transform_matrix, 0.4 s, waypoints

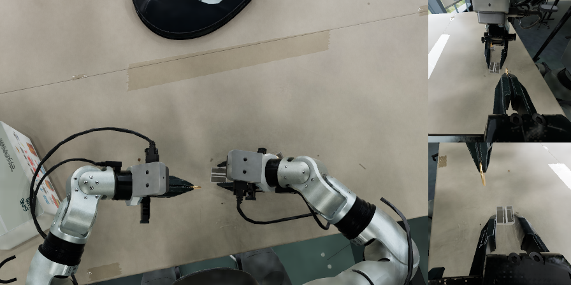R 242 -61 31, 22 77 -60, 96 -29 -1, 27. L 229 7 78, -18 -88 -44, -98 19 2, 1. Camera 113 -14 1008, 19 -4 -98, -23 -97 0
right matrix: 0.176 0.958 0.225 0.242 0.575 -0.285 0.767 -0.061 0.799 -0.006 -0.601 0.031; gripper: 0.027
left matrix: -0.071 -0.981 -0.179 0.229 -0.437 0.191 -0.879 0.007 0.897 0.016 -0.442 0.078; gripper: 0.001

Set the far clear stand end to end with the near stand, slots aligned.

right matrix: 0.124 0.980 0.153 0.225 0.580 -0.196 0.791 -0.042 0.805 -0.009 -0.593 0.020; gripper: 0.000
left matrix: -0.069 -0.983 -0.172 0.228 -0.438 0.184 -0.880 0.002 0.897 0.014 -0.443 0.062; gripper: 0.000
